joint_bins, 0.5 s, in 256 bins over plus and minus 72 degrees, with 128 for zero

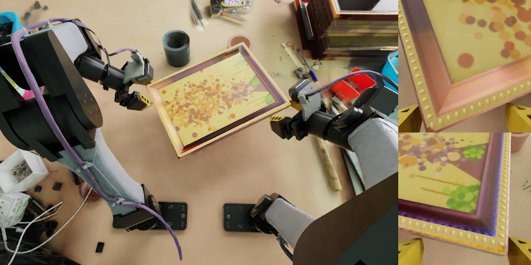R joints -38 78 41 -35 -51 -72, 277 -207 102, 63 49 -60, 65 -76 7, 67. L joints 23 119 87 -76 41 112, 344 178 76, 4 -69 -72, -99 -12 6, 66. Camera 34 13 570, 35 2 -94, 2 -100 -1

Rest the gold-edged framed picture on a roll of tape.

151 152 161 130 128 139 175 134 132 144 125 134 118 176
